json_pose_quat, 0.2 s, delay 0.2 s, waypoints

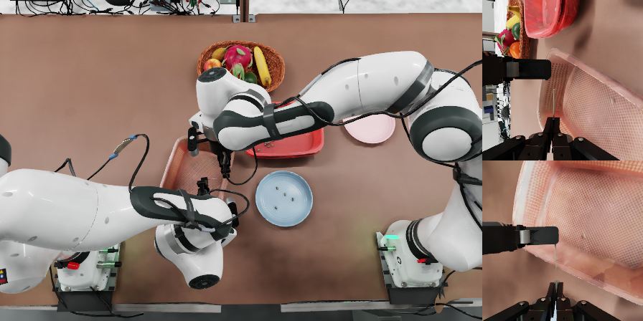R 203 71 148, -39 -3 -92, 92 10 -39, 5. L 179 139 137, 82 8 -57, -57 -6 -82, 4. Camera -89 23 1049, 35 0 -94, -1 -100 0
{"right": {"position": [0.203, 0.071, 0.148], "rotation": [0.137, -0.654, -0.730, 0.143], "gripper": 0.005}, "left": {"position": [0.179, 0.139, 0.137], "rotation": [0.343, -0.658, 0.594, -0.310], "gripper": 0.004}}

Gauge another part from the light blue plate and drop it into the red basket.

{"right": {"position": [0.197, 0.074, 0.139], "rotation": [0.142, -0.657, -0.722, 0.161], "gripper": 0.000}, "left": {"rotation": [0.342, -0.659, 0.594, -0.310], "gripper": 0.000}}
